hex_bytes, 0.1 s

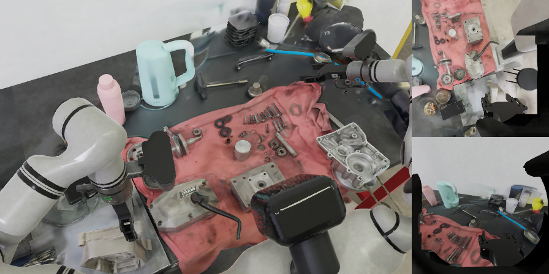R 328 788 773, -60 58 55, 68 1 73, 62. L -154 682 256, 0 100 0, 20 0 -98, 62. Camera 906, 0 83 56, 100 0 0

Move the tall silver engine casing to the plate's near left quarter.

800800800800800800000823807884800800800000
